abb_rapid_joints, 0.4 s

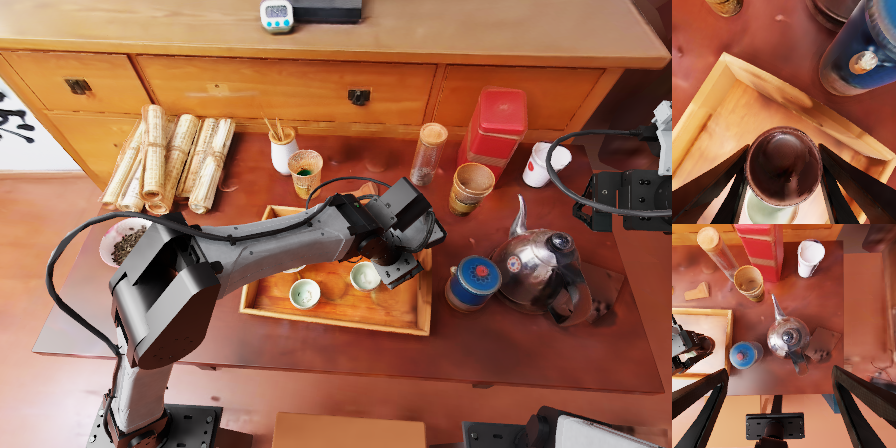R joints -12 76 98 -85 -6 -10, 268 -349 312, 47 0 -88, -1 -100 -1, 98. L joints -53 120 93 -35 4 8, 300 -101 75, 22 -41 -89, -88 -47 0, 63. Camera -17 -1 709, 53 4 -85, 5 -100 -1
T_ROB_R: MoveAbsJ [-12.1,75.9,97.7,-84.6,-5.8,-10.1], vmax, fine, tool0;
T_ROB_R: g_MoveTo 98.2;
T_ROB_L: MoveAbsJ [-52.5,120.4,92.7,-35.0,4.2,8.5], vmax, fine, tool0;
T_ROB_L: g_MoveTo 62.7;

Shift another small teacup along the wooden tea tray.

T_ROB_L: MoveAbsJ [-52.7,121.7,93.7,-32.8,5.0,9.7], vmax, fine, tool0;
T_ROB_L: g_MoveTo 59.7;
